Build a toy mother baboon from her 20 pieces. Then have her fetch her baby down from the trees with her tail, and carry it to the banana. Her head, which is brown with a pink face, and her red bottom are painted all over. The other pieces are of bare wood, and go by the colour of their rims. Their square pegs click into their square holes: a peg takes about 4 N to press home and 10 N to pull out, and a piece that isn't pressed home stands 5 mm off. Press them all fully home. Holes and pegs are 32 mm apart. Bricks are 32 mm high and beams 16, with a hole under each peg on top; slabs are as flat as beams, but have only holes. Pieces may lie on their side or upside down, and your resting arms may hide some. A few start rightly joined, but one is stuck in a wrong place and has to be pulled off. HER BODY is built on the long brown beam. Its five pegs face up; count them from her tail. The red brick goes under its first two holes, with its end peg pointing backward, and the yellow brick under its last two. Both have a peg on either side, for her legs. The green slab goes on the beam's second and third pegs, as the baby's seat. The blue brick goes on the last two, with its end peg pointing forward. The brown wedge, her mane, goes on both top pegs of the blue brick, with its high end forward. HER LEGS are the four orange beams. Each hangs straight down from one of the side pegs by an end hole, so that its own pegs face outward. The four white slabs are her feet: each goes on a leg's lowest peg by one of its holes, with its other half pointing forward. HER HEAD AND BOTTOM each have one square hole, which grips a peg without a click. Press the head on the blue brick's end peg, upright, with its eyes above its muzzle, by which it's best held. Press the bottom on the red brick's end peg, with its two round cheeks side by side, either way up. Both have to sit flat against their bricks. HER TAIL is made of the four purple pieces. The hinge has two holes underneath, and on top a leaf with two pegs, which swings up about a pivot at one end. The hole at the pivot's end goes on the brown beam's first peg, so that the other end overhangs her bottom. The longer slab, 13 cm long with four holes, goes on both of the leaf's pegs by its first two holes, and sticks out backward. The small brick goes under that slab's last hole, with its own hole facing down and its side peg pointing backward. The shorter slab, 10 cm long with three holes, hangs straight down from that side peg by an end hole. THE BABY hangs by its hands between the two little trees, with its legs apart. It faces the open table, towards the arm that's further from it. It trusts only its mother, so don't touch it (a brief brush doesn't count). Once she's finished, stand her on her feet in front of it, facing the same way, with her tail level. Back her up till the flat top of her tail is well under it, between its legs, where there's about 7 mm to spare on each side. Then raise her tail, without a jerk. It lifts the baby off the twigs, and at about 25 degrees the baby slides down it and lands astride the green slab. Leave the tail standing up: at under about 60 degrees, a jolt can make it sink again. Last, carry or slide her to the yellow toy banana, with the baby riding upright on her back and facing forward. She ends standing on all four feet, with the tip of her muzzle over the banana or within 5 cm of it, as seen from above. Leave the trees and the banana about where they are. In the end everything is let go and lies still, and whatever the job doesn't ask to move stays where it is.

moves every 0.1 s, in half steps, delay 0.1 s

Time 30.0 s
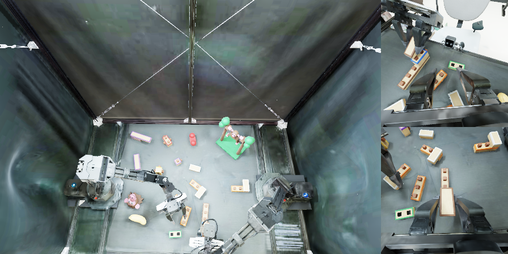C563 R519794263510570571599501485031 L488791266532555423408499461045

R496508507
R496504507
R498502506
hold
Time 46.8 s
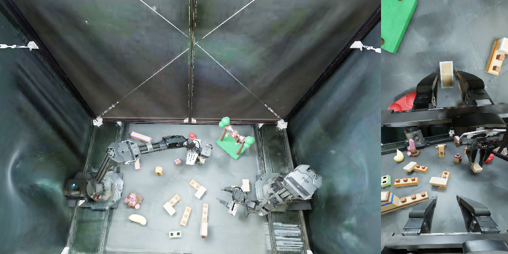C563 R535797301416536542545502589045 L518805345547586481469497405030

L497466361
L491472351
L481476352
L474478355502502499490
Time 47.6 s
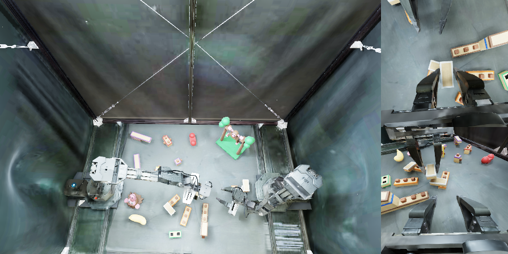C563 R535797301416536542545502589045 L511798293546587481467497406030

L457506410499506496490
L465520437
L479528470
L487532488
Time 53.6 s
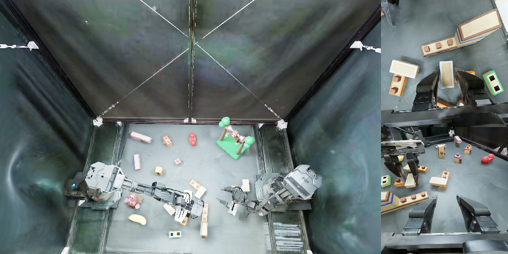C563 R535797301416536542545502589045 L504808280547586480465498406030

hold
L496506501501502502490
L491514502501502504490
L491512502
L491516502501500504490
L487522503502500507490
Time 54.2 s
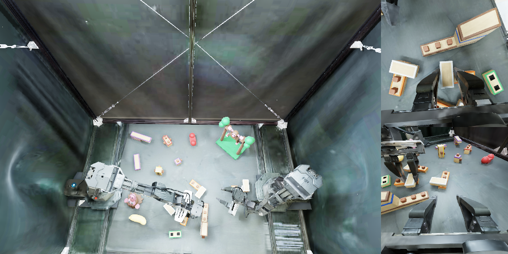C563 R535797301416536542545502589045 L504808280547586480464498407030

L487526503502500507490
L487528503500500506490
L487532503500500506490
L485536502502500509490
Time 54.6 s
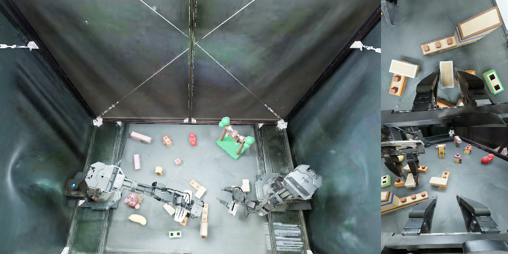C563 R535797301416536542545502589045 L504808280547586480464498407030

L483536502502500509490
L484532504502500509490
L485532502502500507490
L485532502502500509490
L489526501501500504490
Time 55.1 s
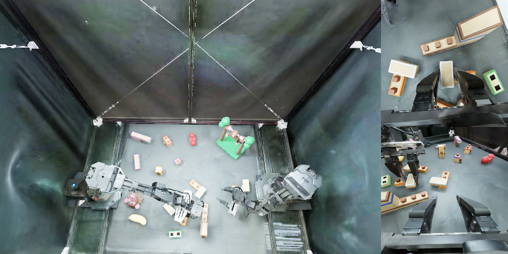C563 R535797301416536542545502589045 L504809280547586480464498407030

L493518502
L498510501500500500490
L498510501
L498510501
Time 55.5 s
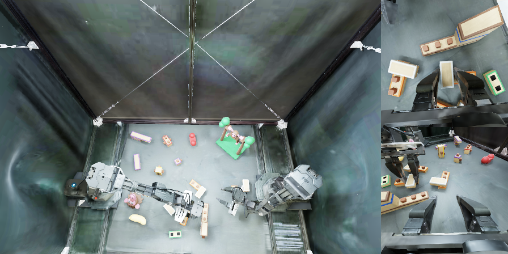C563 R535797301416536542545502589045 L505809280547586480464498407030

L495510503
L496510501
L494512500
L493512502
L494512500
L494510500
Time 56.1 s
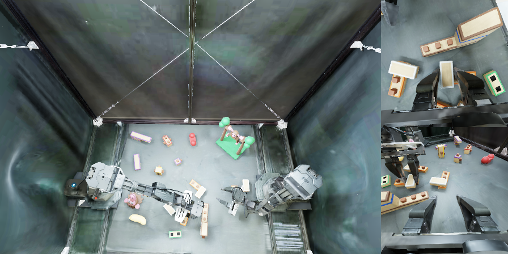C563 R535797301416536542545502589045 L505809280548586480464498407030

L496510501
L495508503
L494508500
L496504501
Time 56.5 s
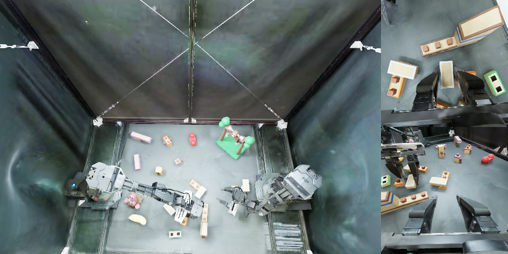C563 R535797301416536542545502589045 L505809280547586480464498407030

L496504501
L496504501
L496504501
L496504501
L495508505
L495512511499498502490
L491516510499498504490
L485524511500498506490
L483524510500498508490
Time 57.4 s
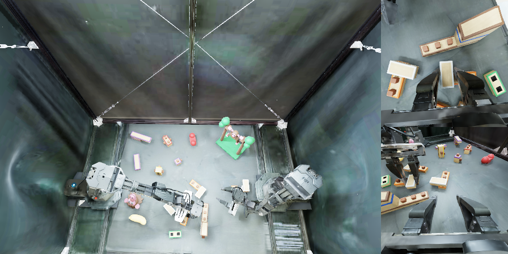C563 R535797301416536542545502589045 L505809279548585479464497407030

L483524510500500508490
L481526510498500508490
L481530510500498508490
L480534511502498509490
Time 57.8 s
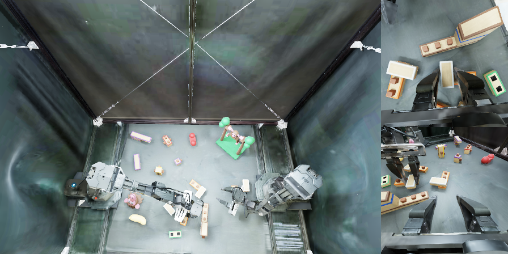C563 R535797301416536542545502589045 L505810279549585478464497407030

L480534511502498509490
L479532511502498509490
L479532511501498511490
L479530511501500511490
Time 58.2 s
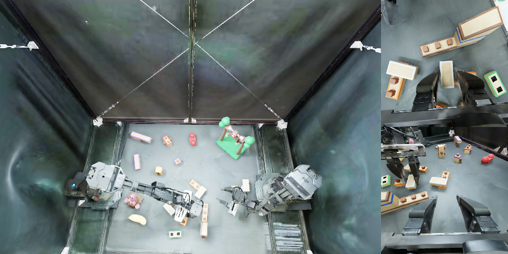C563 R535797301416536542545502589045 L505810279549584478464497407030

L483524510502498509490
L487518509500498506490
L492512508501498504490
L496508507499498502490
L498506508
L496506509
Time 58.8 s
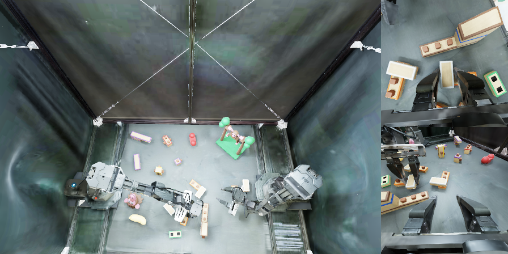C563 R535797301416536542545502589045 L505810279549584478464497407030

L496506509
L496506507
L496506507
L496506507
L496506507
L496506507
L496506507
L497504505499498502517
L499502504500500500517
L499500502500500500514
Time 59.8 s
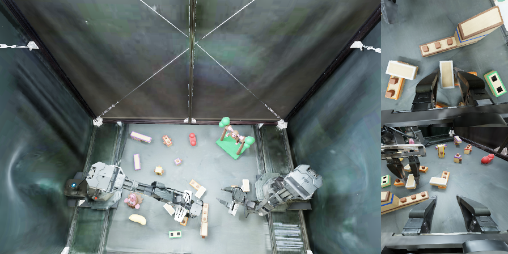C563 R535797301416536542545502589045 L503811280548585478464496407044

L507490498
L509476498
L511462497
L512444495
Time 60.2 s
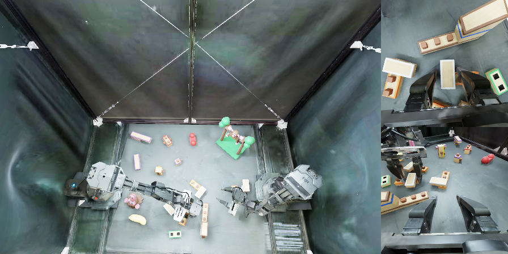C563 R535797301416536542545502589045 L502812280546586478464496407046

L517424496498500491500
L522428495497500487500
L524442496497498487500
L524452496497498487500
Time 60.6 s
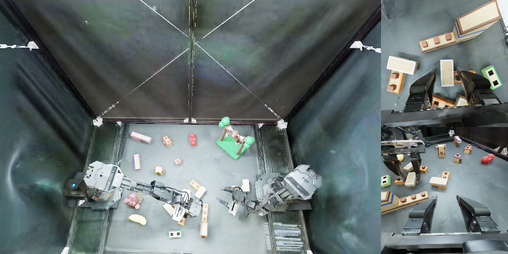C563 R535797301416536542545502589045 L502808280545587478463496407046

L522456495497498489500
L522456495497500489500
L522456493497500489500
L518466494498500491500
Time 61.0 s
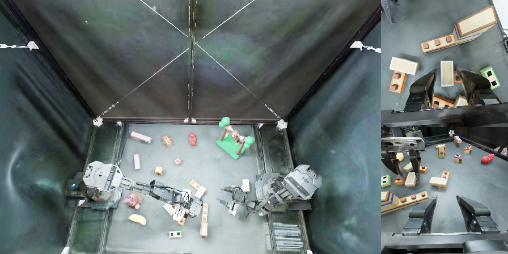C563 R535797301416536542545502589045 L503804280547585478463496407046

L511480499
L506490500
L502494499
L502498501
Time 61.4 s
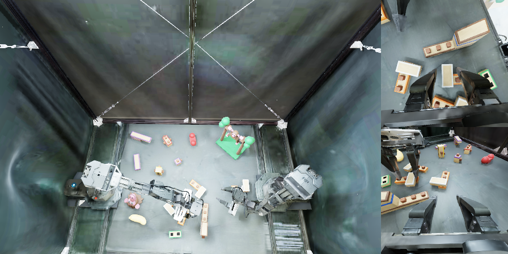C563 R535797301416536542545502589045 L504803280549584477463496407046

hold
hold
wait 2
L491502502500500500460
L483502504500500500460
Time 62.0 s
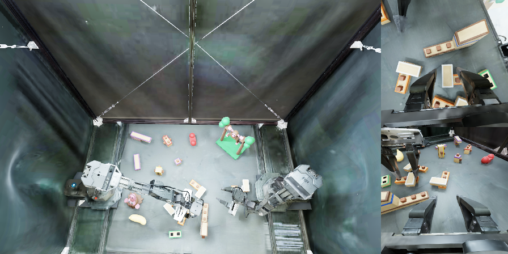C563 R535797301416536542545502589045 L505802280549584477463496407032

L480502507500500500474
L471508507501500502494
L471508509
L471508509
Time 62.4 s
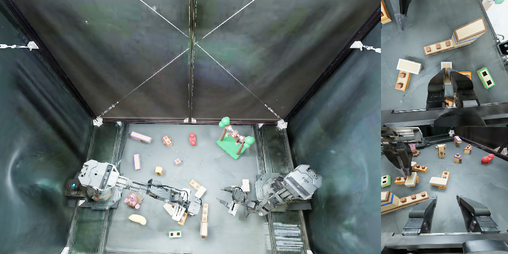C563 R535797301416536542545502589045 L502801280550584477464496407002

L471510509
L471510509
L473510509
L481518508
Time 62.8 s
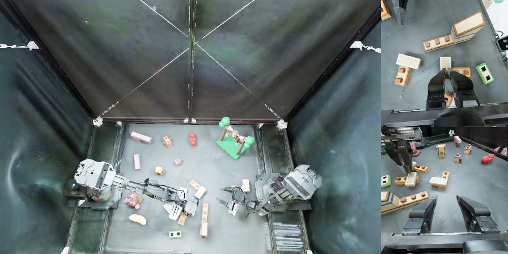C563 R535797301416536542545502589045 L498801281550584477464497407002

L488522507
L490526506
L490530508
L488530507
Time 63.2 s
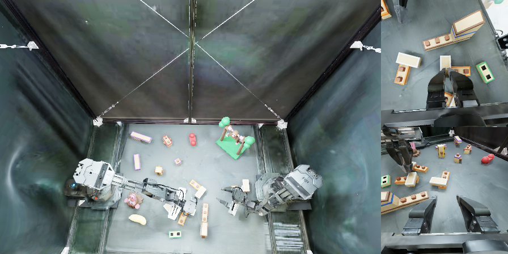C563 R535797301416536542545502589045 L498801281551583477463497407002

L488532505
L484538506502502507500
L480544507503502511500
L480544507503500511500
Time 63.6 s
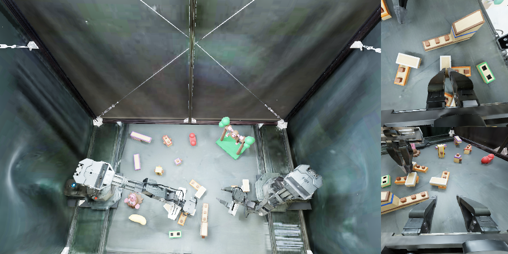C563 R535797301416536542545502589045 L498802281551583477463497407002

L480544507503500511500
L478544507503500513500
L478542507501500513500
L478542507501500511500
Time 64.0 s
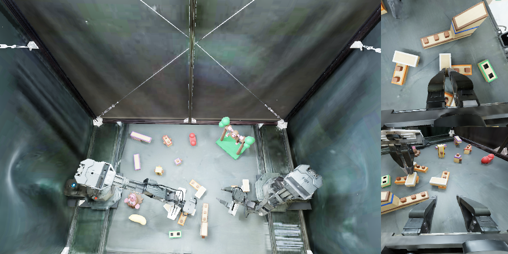C563 R535797301416536542545502589045 L497805281549584477462496407002

L476542506503500511500
L480540507503500511500
L480538505503502511500
L482536506502500509500
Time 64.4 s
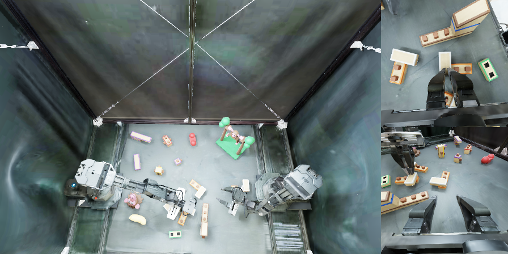C563 R535797301416536542545502589045 L496805281548585477463496407002

L482536506502500509500
L482536506502500509500
L480536505501500511500
L482532506502500509500
L482532506502500509500
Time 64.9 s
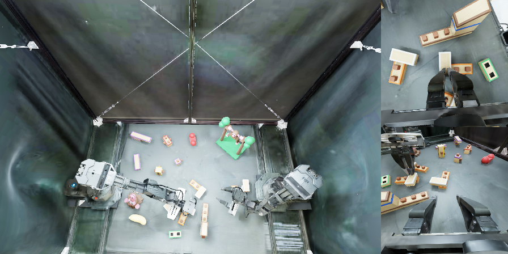C563 R535797301416536542545502589045 L496806281548585477463496407002

L482532506502500509500
L480532505502500509500
L482530506502500509500
L482530506502502509500
L478536505503502511500
L476538504503500511500
L474544506503500513500
L472546505502502515500
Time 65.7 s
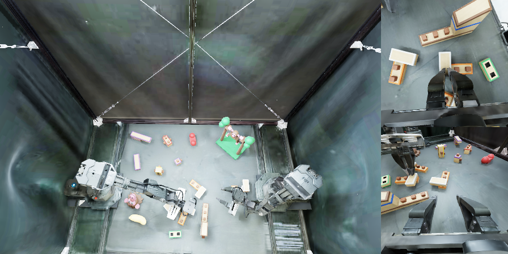C563 R535797301416536542545502589045 L496807282548585478462497407002

L472546505502502515500
L470548505502500515500
L470548505502500515500
L470546505502502515500
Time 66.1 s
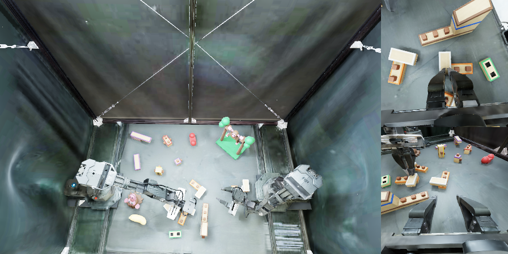C563 R535797301416536542545502589045 L496807282548585477462496407002

L470546505502502515500
L470546505502500515500
L470546505502500515500
L470546505502502515500
L470546505502502515500
L470546505504500516500
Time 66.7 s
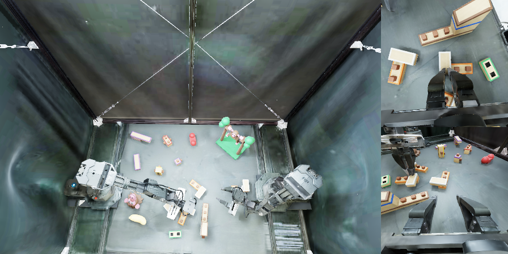C563 R535797301416536542545502589045 L496807282548585477462496407002

L470546505504500516500
L472546505502502515500
L472546505503502513500
L470548505502502515500
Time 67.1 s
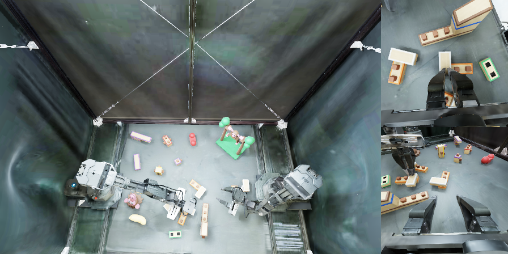C563 R535797301416536542545502589045 L496807282548585477462496407002

L472546505502500515500
L472546505502500515500
R502494515504506499506 L470542505502502515500
R505492528512512495506 L472536505503502513500
R512480559520524489500 L472522503503500513500
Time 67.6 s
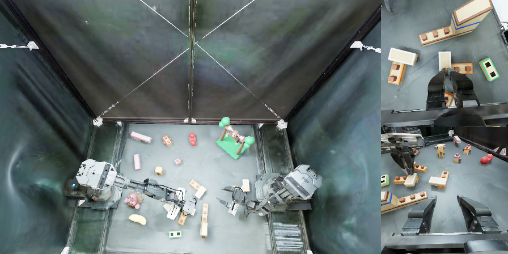C563 R536797304419536547548495587050 L496806282547585477462496407002

R516470581523534483500 L474506504503500513500
R532466599524544471500 L478478505503502511500
R547468605522550462500 L491446502500502506500
R561476592512548454500 L508416502499502496500
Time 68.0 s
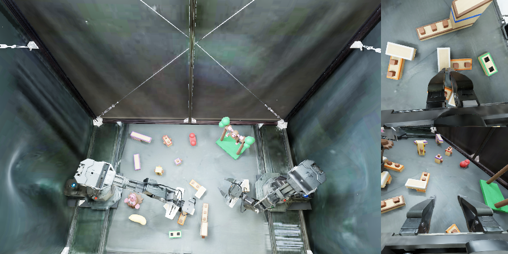C563 R541793319438539568562471573050 L492805282541589478462495408002

R571482578503544449500 L518400503499500489500
R575492553489536446500 L515418506499498489500
R578498535482530444500 L514434504498498491500
R574508511469520444500 L510460503
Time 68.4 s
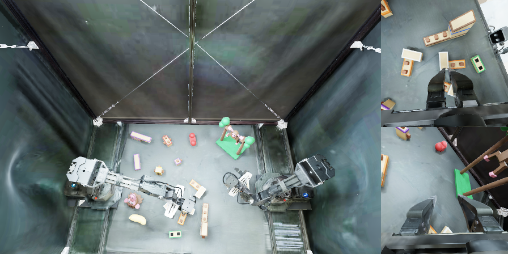C563 R556792332472556578560446560050 L494792282544587477461496408002

R568516493461512444500 L508478502
R555522473451502450500 L508486502
R546526458444494454500 L506486502
R529522444437486465500 L505488503
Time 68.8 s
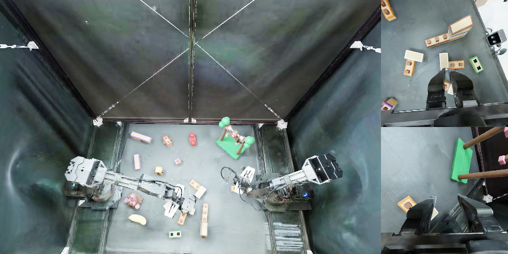C563 R569797329499579561538444574050 L494790283545587477461496408002

R515516436435480473500 L506488502
R493506430435474487500 L506490502
R480500427434472499500 L504494501
R469498436444474510500
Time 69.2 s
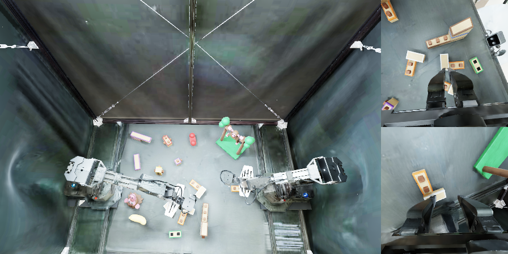C563 R573800317506596526514473595050 L495789283546586477462496408002

R462500447453478515500
R462508465469486517500
R466514479480494513500
R478514490489498510500
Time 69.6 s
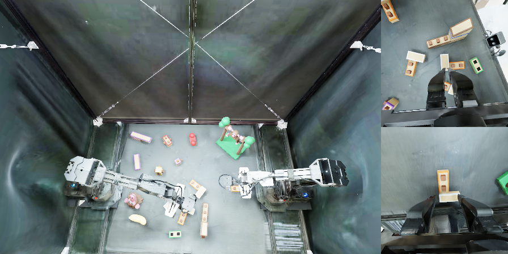C563 R569802309498600504504496600050 L495789283546586477462496408002

R489514495495500505500
R494508498
R494504500
R494502500
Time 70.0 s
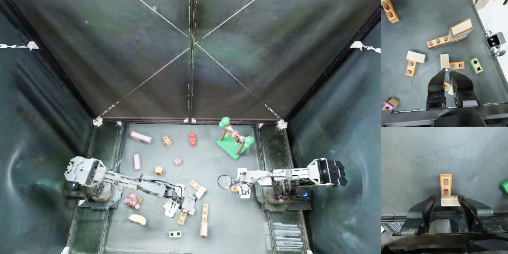C563 R568803309497600503504497600050 L495789283546586477462496408002

R494502498
R496502499
R494500498
R496500501
hold
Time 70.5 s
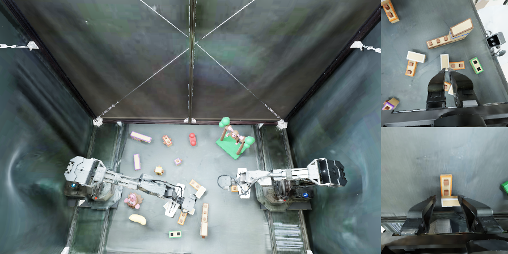C563 R568803309497600502504498600050 L495789283546586477462496408002

hold
hold
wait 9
R501520498
R501540498
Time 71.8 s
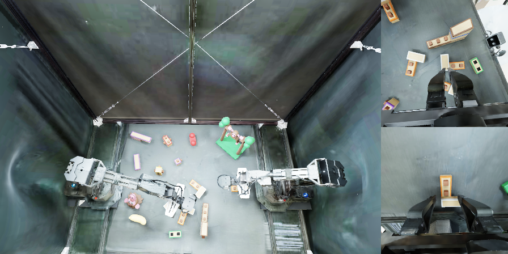C563 R567804309496600502504498600050 L495789283546586477462496408002

R502548499
R506548500
R506536500
R506526500
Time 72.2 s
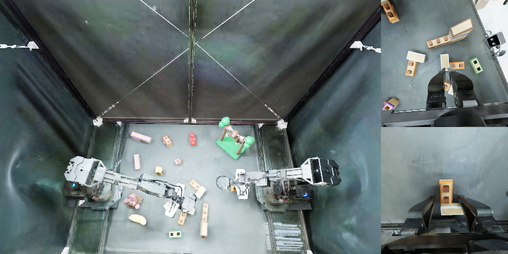C563 R567812309496600502504498600050 L495789283546586477462496408002

R507514498
R507508498
R507504498
R507504498
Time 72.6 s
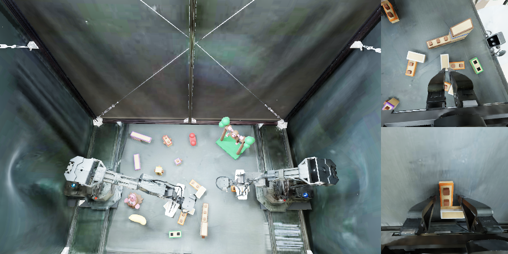C563 R567813309496600502504498600050 L495789283546586477462496408002

R507504498
R506504500
R504502499
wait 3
R502500499501500498460
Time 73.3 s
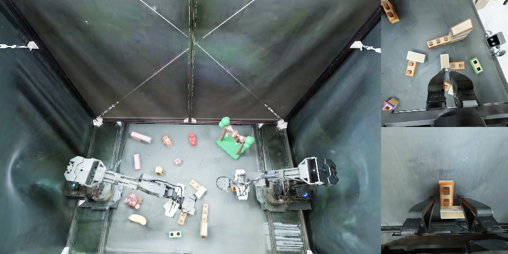C563 R567813309496600502504498600050 L495789283546586477462496408002

R501500498500500500460
R501500498500500500462
R500500500500500500470
R500500500500500500470
